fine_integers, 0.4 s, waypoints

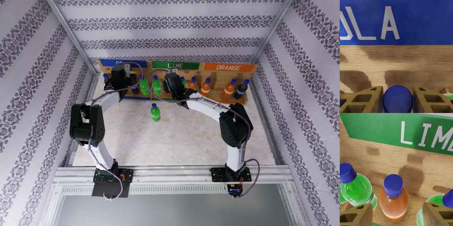R 478 3 193, 88 18 -44, 21 -98 1, 49. L 547 246 170, 90 -9 -44, -9 -100 1, 28. Camera -104 1 848, 49 1 -87, 0 -100 -1
47799,252,19258,-25738,-2762,-15987,4868,54669,24589,17031,26102,-1063,16360,2780

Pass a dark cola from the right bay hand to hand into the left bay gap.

47799,253,19258,-25734,-2740,-15981,4842,54413,24858,16851,26390,-996,16241,0
